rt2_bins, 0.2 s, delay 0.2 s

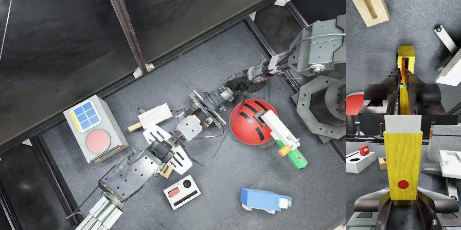R 177 -24 21, -19 97 -15, 98 19 1, 29. L 160 31 76, 9 -32 -94, 98 21 2, 4. Camera 131 52 753, 15 -8 -99, -51 -86 0

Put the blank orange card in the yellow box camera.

0 128 128 128 128 128 128 255 128 128 128 128 128 128 255
